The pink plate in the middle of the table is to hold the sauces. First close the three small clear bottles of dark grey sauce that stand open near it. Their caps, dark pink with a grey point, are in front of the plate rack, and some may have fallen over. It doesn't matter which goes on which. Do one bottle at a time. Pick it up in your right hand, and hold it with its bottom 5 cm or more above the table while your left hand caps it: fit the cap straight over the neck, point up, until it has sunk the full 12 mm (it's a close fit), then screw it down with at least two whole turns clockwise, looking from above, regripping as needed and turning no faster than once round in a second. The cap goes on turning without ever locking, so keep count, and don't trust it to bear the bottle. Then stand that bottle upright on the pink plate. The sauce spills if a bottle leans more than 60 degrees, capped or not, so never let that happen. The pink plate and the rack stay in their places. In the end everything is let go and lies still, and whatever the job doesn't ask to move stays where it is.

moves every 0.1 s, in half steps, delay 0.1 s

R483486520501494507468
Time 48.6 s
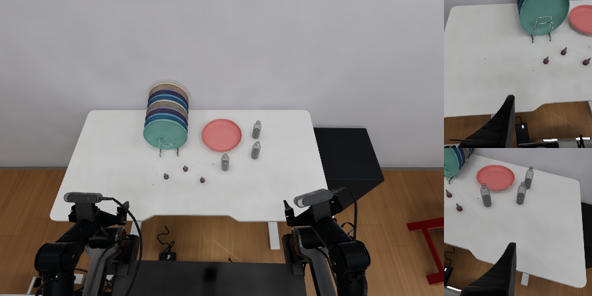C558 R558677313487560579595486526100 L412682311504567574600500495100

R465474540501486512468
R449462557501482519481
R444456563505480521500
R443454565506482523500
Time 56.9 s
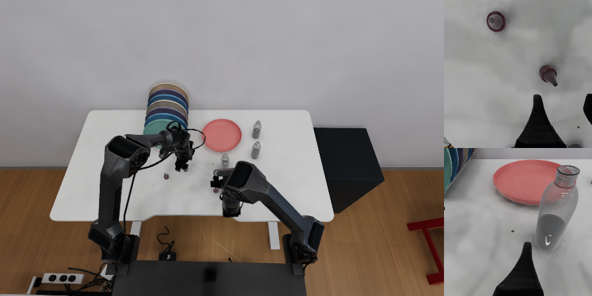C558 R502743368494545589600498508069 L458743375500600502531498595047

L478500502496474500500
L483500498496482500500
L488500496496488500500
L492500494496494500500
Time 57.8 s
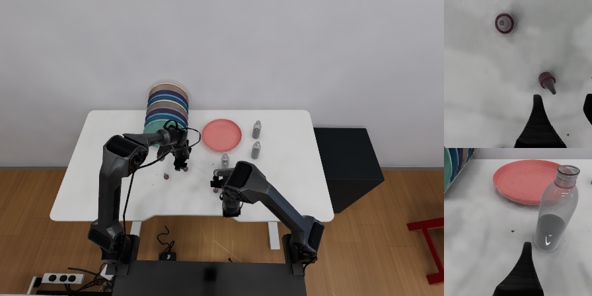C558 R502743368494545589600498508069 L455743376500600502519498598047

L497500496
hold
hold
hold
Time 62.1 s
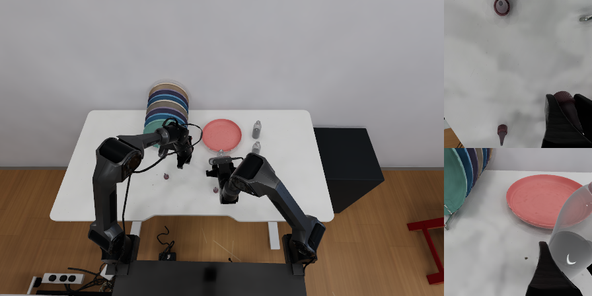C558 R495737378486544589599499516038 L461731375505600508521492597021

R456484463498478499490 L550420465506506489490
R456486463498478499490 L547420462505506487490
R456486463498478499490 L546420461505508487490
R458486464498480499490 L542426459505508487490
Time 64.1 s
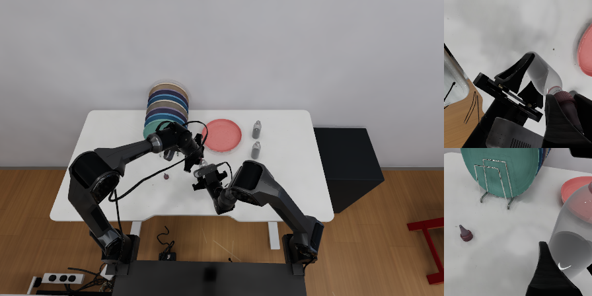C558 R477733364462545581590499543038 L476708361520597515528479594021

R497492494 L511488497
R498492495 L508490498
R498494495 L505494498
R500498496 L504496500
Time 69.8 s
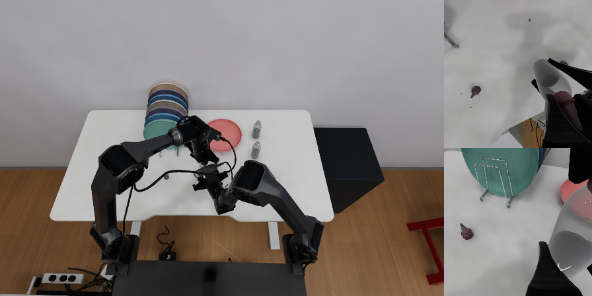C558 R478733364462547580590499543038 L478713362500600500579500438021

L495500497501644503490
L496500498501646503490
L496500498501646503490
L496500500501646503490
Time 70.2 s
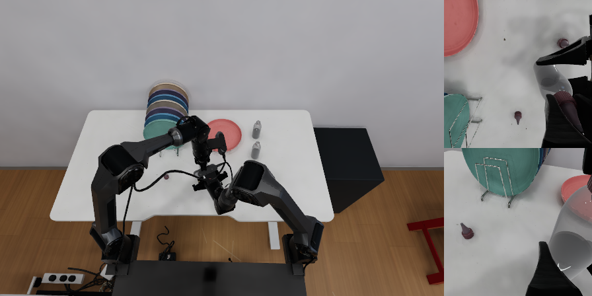C558 R478733363462547580590499543038 L479713363499600500508500400021

L496500498501646503490
L496500498501644503490
L496500498501644503490
L496500498501644503490
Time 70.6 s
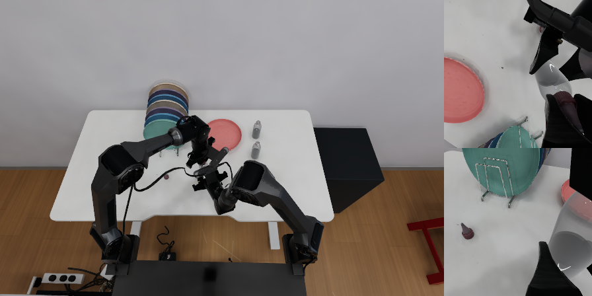C558 R478733363462546580590499543038 L479712363499600501433500426021

L496494498499598502514
L496490500499552502514
L496490500498468499511
R508508502 L494490499496408498500
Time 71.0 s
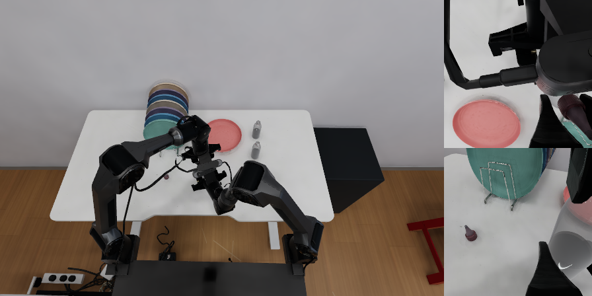C558 R476732363461545580589499545038 L479713363499600501405499468033

R508508502 L494490499496368498500
R506508501 L495490497496354495500
R506508501 L497490496496350495500
R506508501 L496490495496348495500
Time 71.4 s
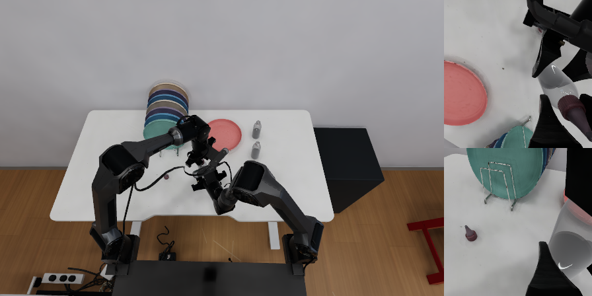C558 R476731363461545580589499545038 L479713363499600500445500417034

R506508501 L496490495496348495500
R506508501 L494492494496348495500
R504508500 L494490494495348497500
R505508498 L494490494495348497500
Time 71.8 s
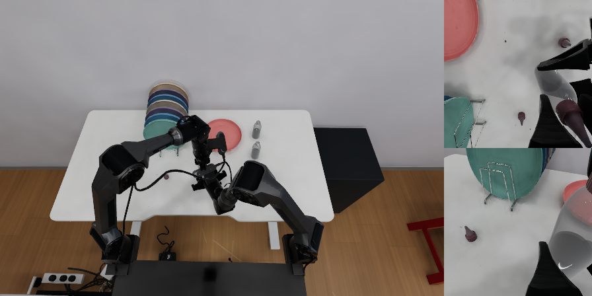C558 R476731363461545580590499544038 L479713363500600500525501403034

R505508498 L495488493495350497500
R505506498 L493488492495350497500
R504506500 L492488494495350497500
R504506497 L492488494495348497500
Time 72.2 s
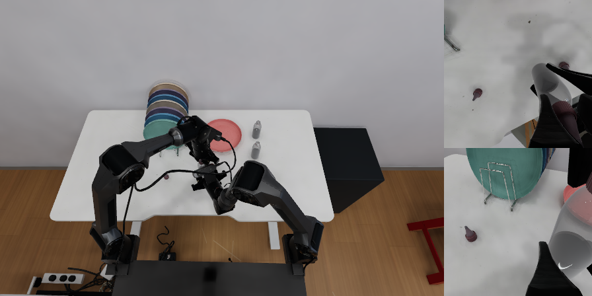C558 R476731363461545580590499544038 L478713363500600501588500453034

R504506497 L492488494495348497500
R503504499 L492488494495348497500
R503504499 L494488494496398498500
L495488493498446499500
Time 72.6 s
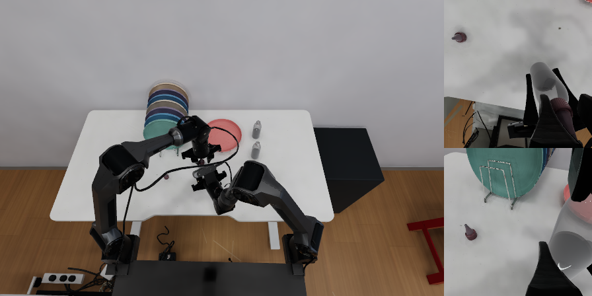C558 R477732363461546580590499545038 L478713362501600501595499532034

L495488493498482499500
L495488493498492499500
L494488494
L494488494
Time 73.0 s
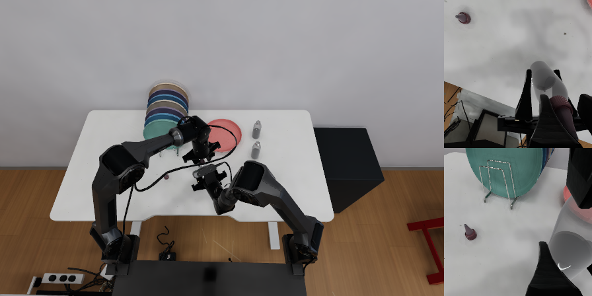C558 R477732363461546580590499544038 L479713362501600501589499545034

L494490494
L494490494
L495492497
L496496500
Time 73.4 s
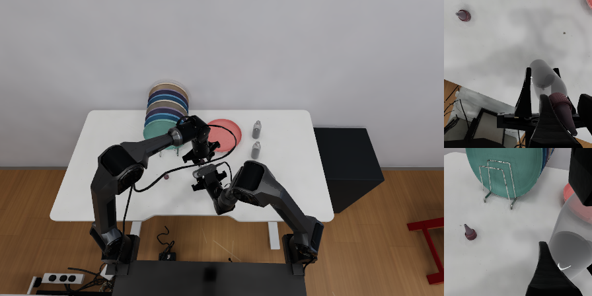C558 R477732363461546580590499544038 L479712362502600501588498547034

L496500500
L496500500
L496500500
hold
hold
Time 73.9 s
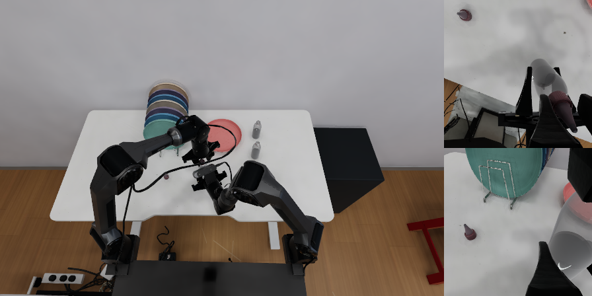C558 R477732363461546580590499544038 L478711362501600501588498547034

hold
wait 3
L500500500500502500477
L498500499500502500477
L500506500500502500488
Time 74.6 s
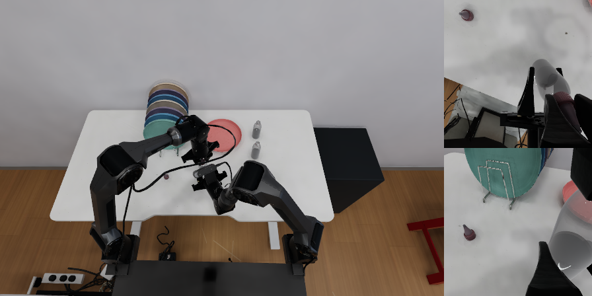C558 R477732363461546580590499544038 L478712362501600501588499547022

L500512500500500500490
L500510500502548501490
L500510500504596502490
L500508500504632502490
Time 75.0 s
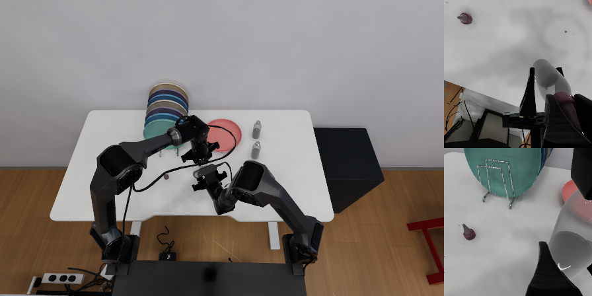C558 R477733363462546580590499544038 L478712362501600501593499536021

R499496502 L500506500503646504490
R499496502 L500506500503648504490
L500506500503648504490
L499506502504648502490
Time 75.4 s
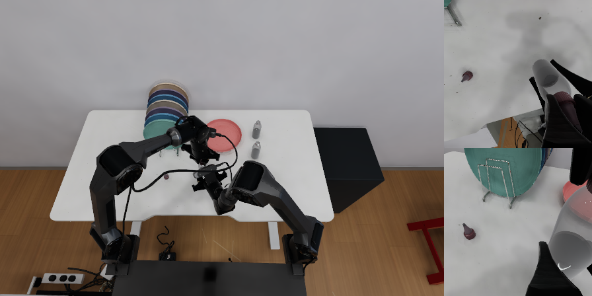C558 R477733363461546580590499544038 L478712362501600500591499459021

L499506502504650502490
L499506502504650502490
L500506500503648504490
L500506500503648504490
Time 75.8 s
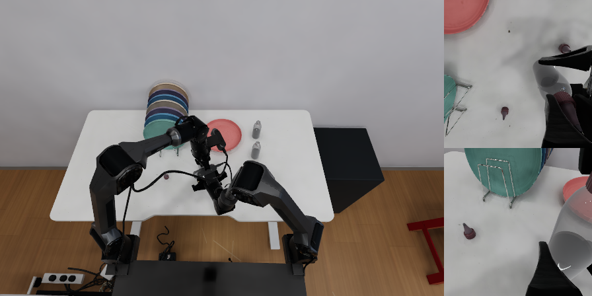C558 R477733363461546580590499544038 L478712362500600500531500405021

L499506502503648504490
L501506503503648504490
L501506503503648504490
L500506504503648504490
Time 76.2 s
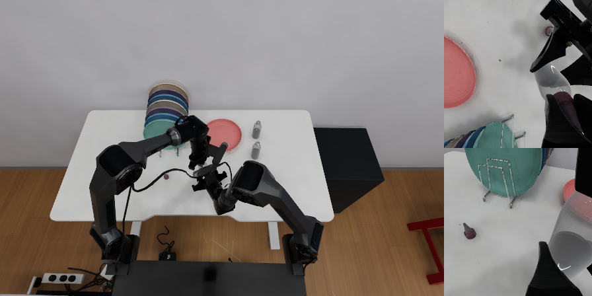C558 R477733363461546580590499544038 L478712362500600500451500413021

L500506504503648504490
L500502504501602503514
L500496504501554503514
L501498503500470500510
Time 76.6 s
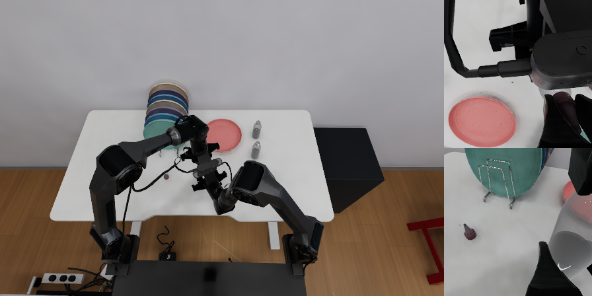C558 R477732363461546580590499544038 L479712362500600501406500466029

L501500503498410499500
L501502503496370498500
L501502503496356498500
L501502503496352498500
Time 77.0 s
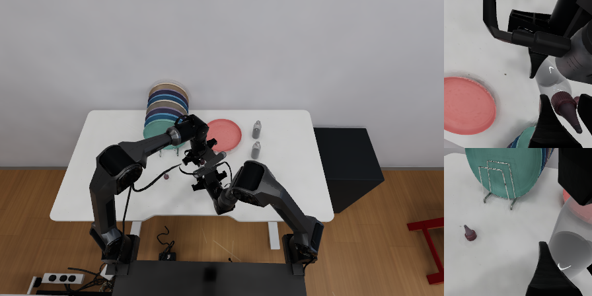C558 R477732363461546580590499544038 L478711362500600500430500429034

L502502501496352498500
L502502501496352498500
L500502500496352498500
L500502500496352498500
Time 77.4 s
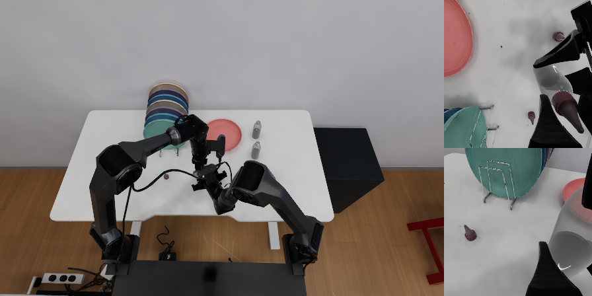C558 R477732363461546580590499544038 L478711363500600500506500400034

L500502500496352498500
L502502501498352499500
L503502499498352499500
L503502499498352499500
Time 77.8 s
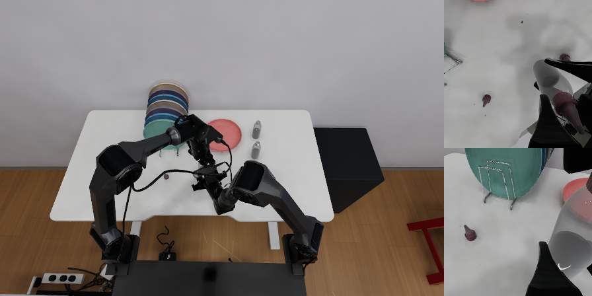C558 R477732363461546580590499544038 L477711362501600500578499437034

L503502499498352499500
L503502499499354497500
L504502497499354497500
L504502497496354498500
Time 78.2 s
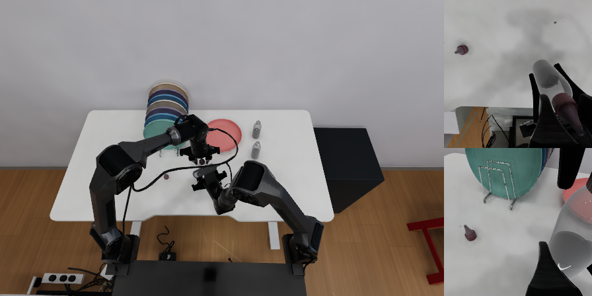C558 R477732363461546580590499544038 L477712362501600500599499516034

L505500498499354497500
L505500498498402499500
L504500500500448500500
L506500501500486500500
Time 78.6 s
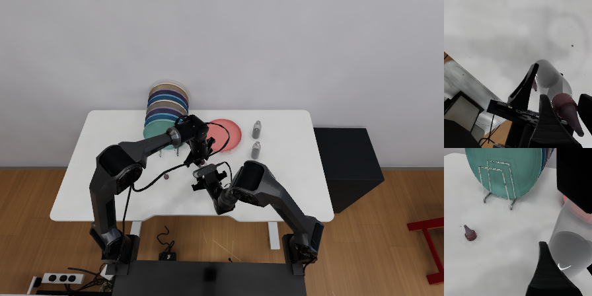C558 R477732363461546580590499544038 L477712361501600500564499577034

L506500501
L506500501
L506500501
L504502500
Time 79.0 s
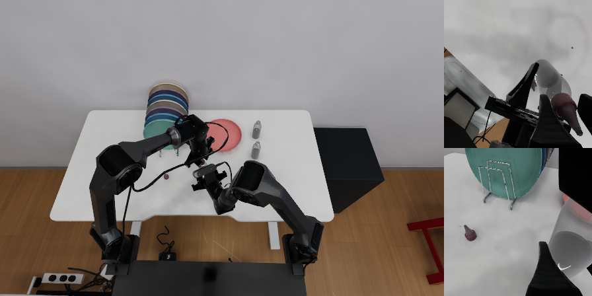C558 R477732363461546580590499544038 L477711361501600501562499579034

L503502499
hold
hold
hold
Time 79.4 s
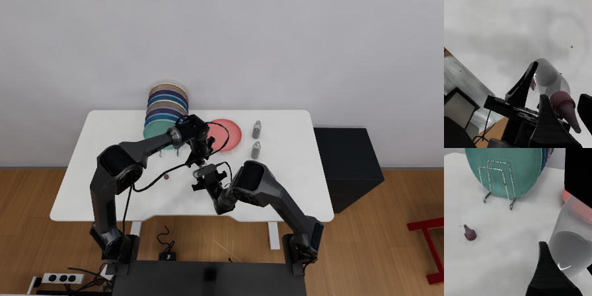C558 R477732363461546580590499544038 L478711361501600501562499579034

hold
L500500500502500501476
L498500499500500500476
L498506499500500500488
L500512500500500500490
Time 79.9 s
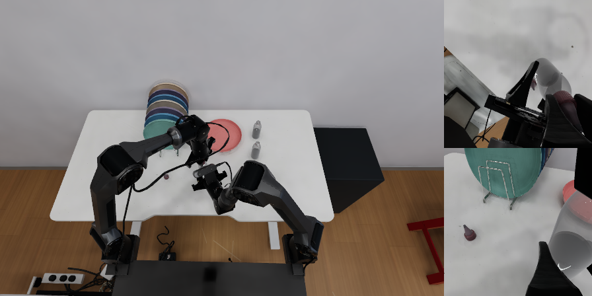C558 R477732363461546580590499544038 L478711361501600500562499579021

L500510500502548501490
L500510500504596502490
L498508499504634502490
L498508499504646502490
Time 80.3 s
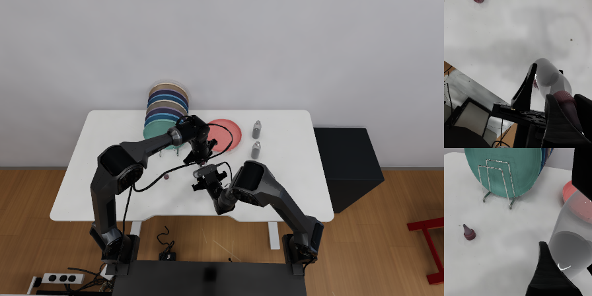C558 R477732363461546580590499544038 L478712361501600500581499558021

L498508499504650502490
L498506499504650502490
R499496502 L497506501504648502490
R500496500 L497506501504648502490
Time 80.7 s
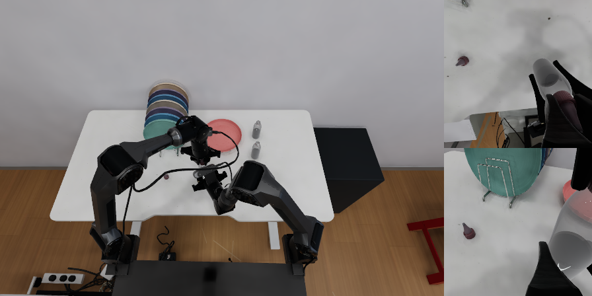C558 R477733363462546580590499544038 L478712362500600500598500479021

R499496502 L498506499502648501490
R499496502 L498504499502650501490
R497496501 L497504501502648501490
R498496499 L497504501502648501490
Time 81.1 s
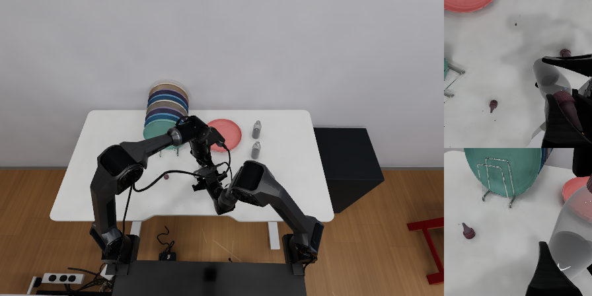C558 R477733363462546580590499544038 L478712362500600500550500413021

R500496500 L497504501502648501490
L497504501502648501490
L499504502502648501490
L499504502502648501490
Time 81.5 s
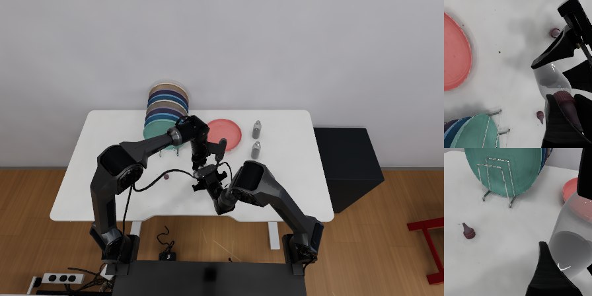C558 R477733363461546580590499544038 L478712363499600500470500405021

L499504502502648501490
L499506502502648501490
L499500502502600501514
L499494502500552500514
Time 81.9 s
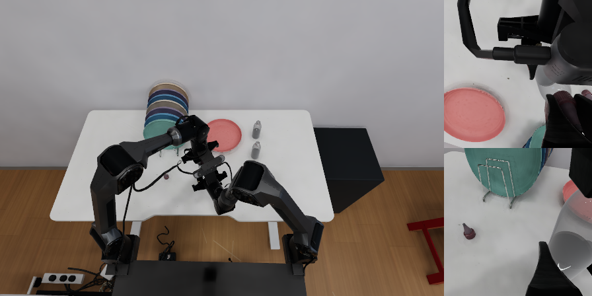C558 R477733363461546580590499544038 L479712362499600501410500456023

L500496500498468499510
R501506498 L500498500496410498500
R501508498 L498500499497370496500
R501508498 L498500499497356496500
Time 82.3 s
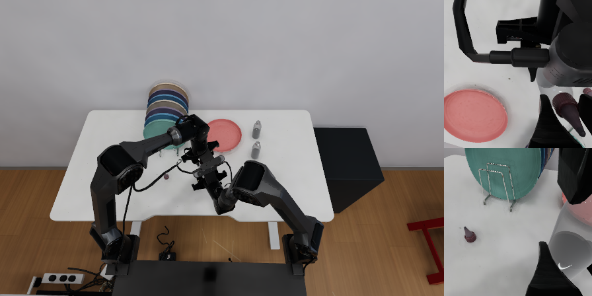C558 R477731364461545581590499544038 L479712363499600501417500444034

R501508498 L498500499497352496500
R501506498 L498500499497350496500
R501506498 L498500499497350496500
R501506498 L496500498497352496500
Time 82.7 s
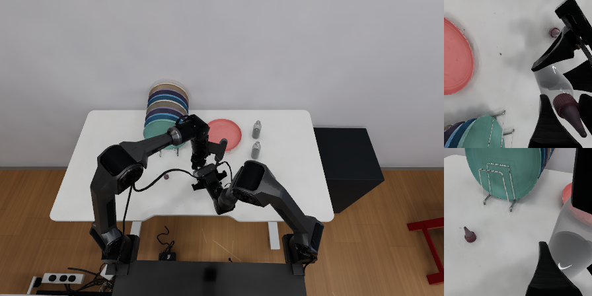C558 R477731364461545581590499544038 L478712363500600500485500401034

R501506498 L496500498497352496500
R501504498 L496500498497352496500
L498498499497352496500
L499498497497352496500
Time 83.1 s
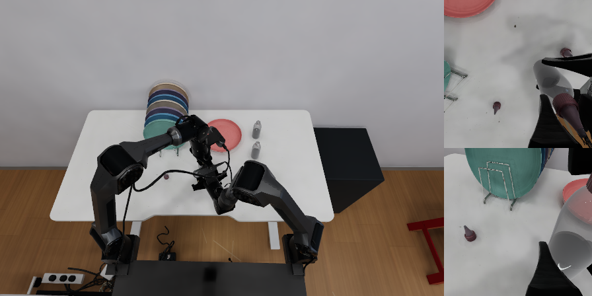C558 R477732363461545580590499544038 L478712363500600500563500422034

L499498497497352496500
L499498497497352496500
L499498497497352496500
L501498498499352497500
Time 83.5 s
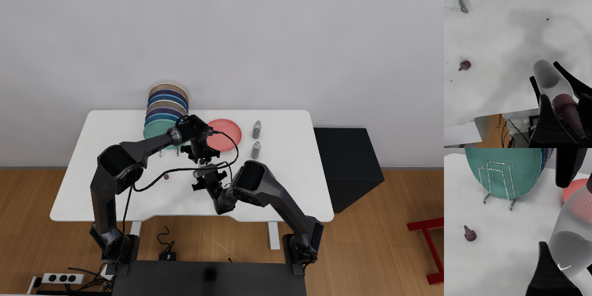C558 R477732363461545580590499544038 L477712362500600500600500495034

L501498498499352497500
L501498498499352497500
L501498498499400497500
L500498500499448497500
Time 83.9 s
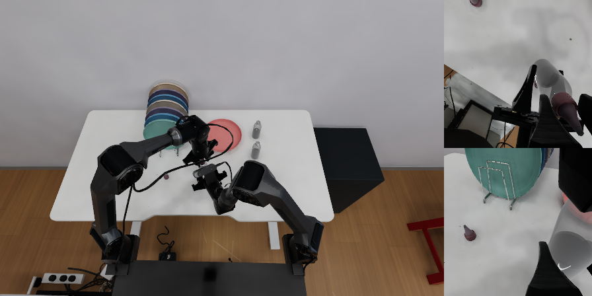C558 R477732363461545580590499544038 L478712361500600501572499569034

L500498500501484498500
hold
hold
L500498500501498498476
